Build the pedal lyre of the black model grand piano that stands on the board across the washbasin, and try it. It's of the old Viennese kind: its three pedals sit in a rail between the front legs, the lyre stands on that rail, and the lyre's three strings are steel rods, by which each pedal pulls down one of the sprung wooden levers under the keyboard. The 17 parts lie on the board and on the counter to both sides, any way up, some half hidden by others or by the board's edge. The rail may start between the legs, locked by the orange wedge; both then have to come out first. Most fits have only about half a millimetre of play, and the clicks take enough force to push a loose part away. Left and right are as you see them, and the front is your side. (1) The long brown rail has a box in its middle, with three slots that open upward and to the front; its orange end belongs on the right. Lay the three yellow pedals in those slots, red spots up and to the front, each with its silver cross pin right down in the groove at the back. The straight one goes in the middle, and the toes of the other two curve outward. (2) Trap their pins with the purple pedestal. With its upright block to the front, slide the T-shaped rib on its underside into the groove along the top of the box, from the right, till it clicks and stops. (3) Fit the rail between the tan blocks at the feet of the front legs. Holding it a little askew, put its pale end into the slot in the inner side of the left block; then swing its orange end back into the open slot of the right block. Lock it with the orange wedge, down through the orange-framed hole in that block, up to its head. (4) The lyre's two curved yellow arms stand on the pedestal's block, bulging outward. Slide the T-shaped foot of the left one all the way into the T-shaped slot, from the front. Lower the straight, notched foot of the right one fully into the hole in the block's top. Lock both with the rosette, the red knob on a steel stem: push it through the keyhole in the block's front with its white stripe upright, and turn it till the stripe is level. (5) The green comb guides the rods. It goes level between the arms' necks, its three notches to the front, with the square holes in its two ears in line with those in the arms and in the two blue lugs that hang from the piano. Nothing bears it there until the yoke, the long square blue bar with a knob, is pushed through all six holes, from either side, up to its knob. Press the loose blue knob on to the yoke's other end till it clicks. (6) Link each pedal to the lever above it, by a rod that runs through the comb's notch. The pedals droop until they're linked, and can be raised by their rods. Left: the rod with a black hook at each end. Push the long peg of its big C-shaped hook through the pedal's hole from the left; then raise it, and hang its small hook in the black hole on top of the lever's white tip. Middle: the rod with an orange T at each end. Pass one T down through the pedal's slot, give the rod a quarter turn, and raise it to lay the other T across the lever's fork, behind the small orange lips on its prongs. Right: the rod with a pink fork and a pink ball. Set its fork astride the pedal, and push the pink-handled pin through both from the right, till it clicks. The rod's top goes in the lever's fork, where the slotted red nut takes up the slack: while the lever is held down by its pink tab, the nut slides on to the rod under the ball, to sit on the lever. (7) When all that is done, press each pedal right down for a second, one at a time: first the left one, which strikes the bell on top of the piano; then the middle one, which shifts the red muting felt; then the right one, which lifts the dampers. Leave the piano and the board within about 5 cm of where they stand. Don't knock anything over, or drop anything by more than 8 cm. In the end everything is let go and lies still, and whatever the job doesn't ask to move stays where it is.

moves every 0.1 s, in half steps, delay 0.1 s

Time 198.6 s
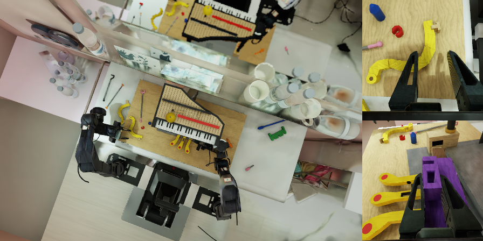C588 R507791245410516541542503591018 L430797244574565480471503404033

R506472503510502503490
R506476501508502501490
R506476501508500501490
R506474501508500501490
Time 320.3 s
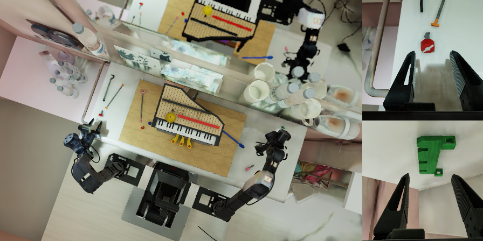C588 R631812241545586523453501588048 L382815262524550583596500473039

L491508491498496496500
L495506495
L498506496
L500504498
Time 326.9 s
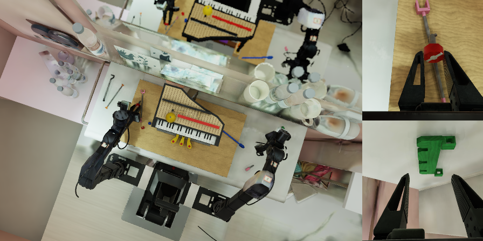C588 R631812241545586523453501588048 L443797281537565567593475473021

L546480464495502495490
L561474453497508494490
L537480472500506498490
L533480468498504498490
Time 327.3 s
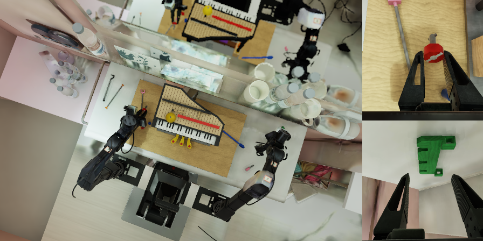C588 R631812241545586523453501588048 L452794274539566564592472472021

L539478457498502496490
L552472446497506494490
L532480466500504496490
L528480465500506496490
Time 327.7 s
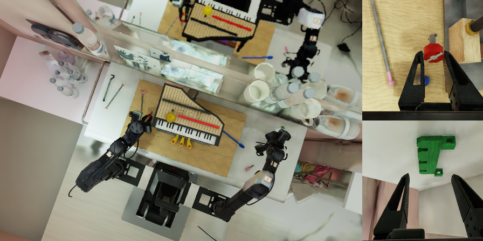C588 R631812241545586523453501588048 L460790265542567561591470471021

L531478452498504496490
L541470439497506494490
L526478463500504496490
L530482462503504494490
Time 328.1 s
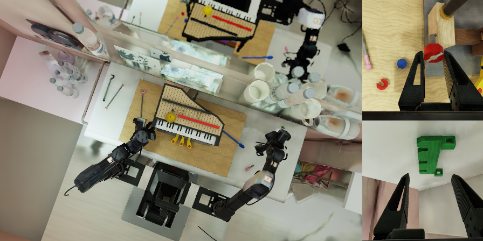C588 R631812241545586523453501588048 L465787257544568559590467470021

L537484453505500491490
L535486454503506492490
L541500469511500487490
L550508478518492480490
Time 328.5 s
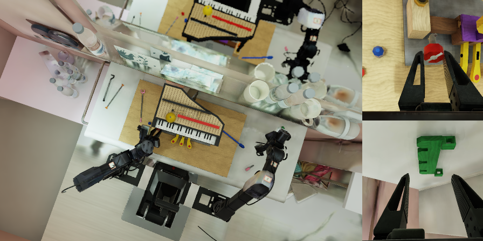C588 R631812241545586523453501588048 L472784250547561564588462471021

L554518463517496476490
L546520460515496474490
L533518454513494470490
L524514449510494469490
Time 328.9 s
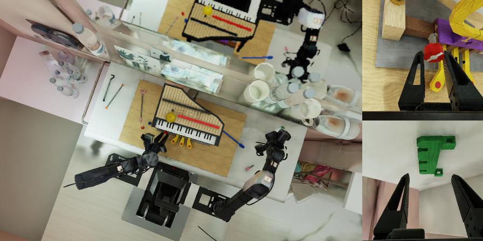C588 R631812241545586523453501588048 L480786244553545572582451470021

L531512456509492471490
L542508465509488471490
L558510479507486477490
L561512487504488483490
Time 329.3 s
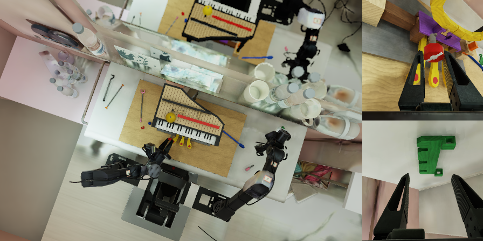C588 R631812241545586523453501588048 L489787236553526580571435474021

L556510493502488486490
L542502495503492488490
L534504500503494492490
L529506503501494492490
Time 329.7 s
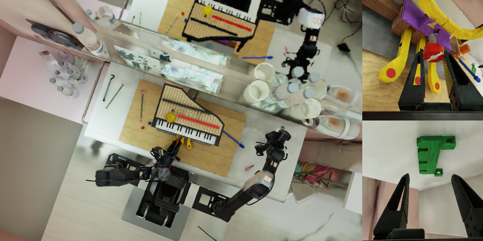C588 R631812241545586523453501588048 L497788236550521584568431477021

L525508503501494492490
L521506504501496494490
L517504504500496496490
L511500509
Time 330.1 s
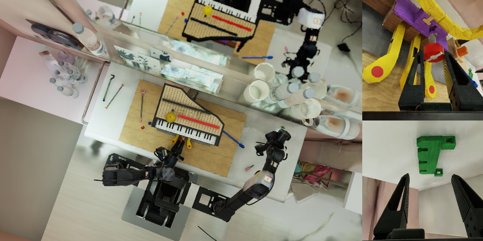C588 R631812241545586523453501588048 L501790236547518586566427480021

L508498513
L504500518
L502502516
L501502510
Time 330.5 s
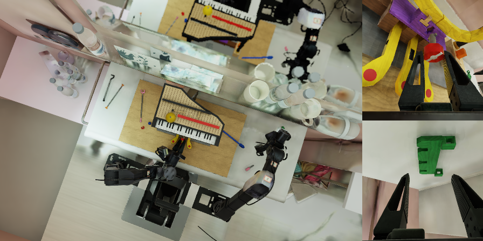C588 R631812241545586523453501588048 L502790238547518586565427480021

L503500506
L500498504
L500498504
L500500504
L500500504
L500500504
L500500504
L500500504
L500500504
hold
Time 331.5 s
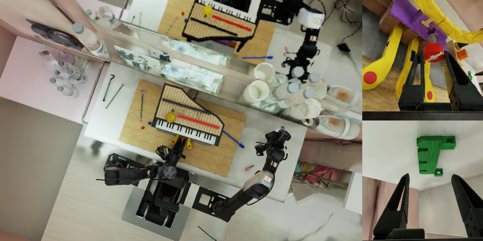C588 R631812241545586523453501588048 L502790238547518586566427480021

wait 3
L502500502502502500490
L507504507502502502490
L507508507
L502508504
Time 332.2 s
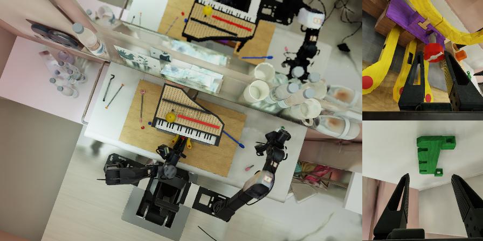C588 R631812241545586523453501588048 L503791240547518586566428479021

hold
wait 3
L500500502
L500502504500500502490
L501502508
